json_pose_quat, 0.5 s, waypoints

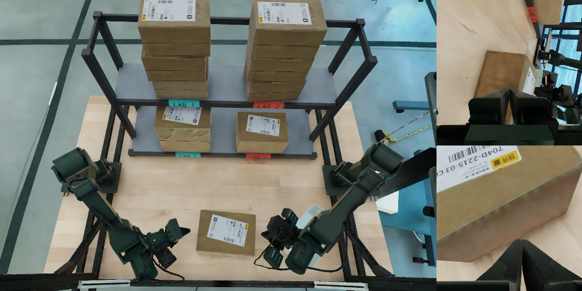R -221 -137 91, 16 61 -77, 85 -49 -21, 0. L -211 127 99, 34 -82 -46, 21 -41 89, 0. Camera -331 45 1028, 43 -2 -90, 0 -100 3
{"right": {"position": [-0.221, -0.137, 0.091], "rotation": [0.246, -0.832, -0.442, -0.228], "gripper": 0.000}, "left": {"position": [-0.211, 0.127, 0.099], "rotation": [0.513, 0.833, 0.184, 0.093], "gripper": 0.000}}

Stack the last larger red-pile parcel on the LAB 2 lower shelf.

{"right": {"position": [-0.224, -0.121, 0.080], "rotation": [0.247, -0.833, -0.441, -0.226]}, "left": {"position": [-0.211, 0.106, 0.077], "rotation": [0.512, 0.835, 0.180, 0.094]}}
